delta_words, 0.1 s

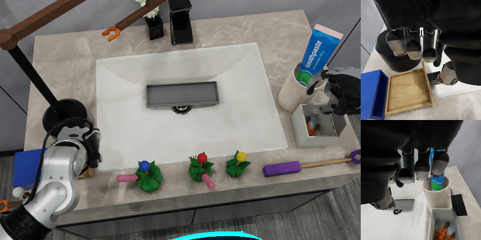R 247 492 278, -38 92 -3, 18 4 -98, 32, tips -11 -75 149, -12 -121 147, 6 -80 107, 19 -83 99, 33 -86 91. L -180 615 217, 3 99 -14, -9 15 99, 23, tips -5 76 146, -8 113 144, 7 78 106, 19 80 98, 33 85 91. Camera 669, 0 90 44, 100 0 0

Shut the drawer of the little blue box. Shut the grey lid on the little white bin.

R right 70 down 5 away 14 tipnear 2 cw 6 tipleft 2 open 4t500499500i500501500 L left 8 down 1 away 7 tipnear 2 ccw 4 open 4t500500500i500499500r500500500l500500500
